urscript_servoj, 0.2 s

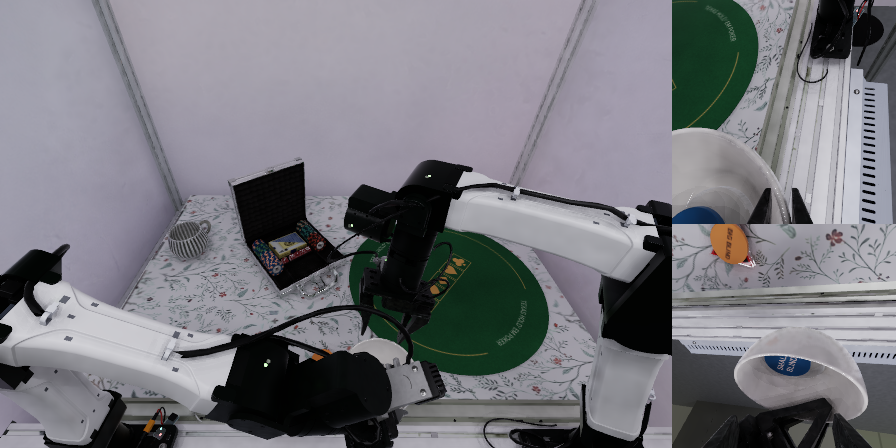R joints 61 108 107 -87 -24 67, 112 -53 205, -34 22 -91, -13 -97 -19, 57. L joints -93 98 68 -13 -15 -6, 19 -72 153, 23 -72 -66, -97 -21 -11, 12. Camera -161 16 656, 76 1 -64, 1 -100 0
servoj([1.0643, 1.8872, 1.8734, -1.5204, -0.4265, 1.1670]) # right
rq_move(103) # right
servoj([-1.6263, 1.7146, 1.1849, -0.2279, -0.2642, -0.0993]) # left
rq_move(223) # left

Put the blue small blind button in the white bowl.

servoj([0.9422, 1.8407, 1.8691, -1.5553, -0.3784, 1.1017]) # right
rq_move(105) # right
rq_move(255) # left
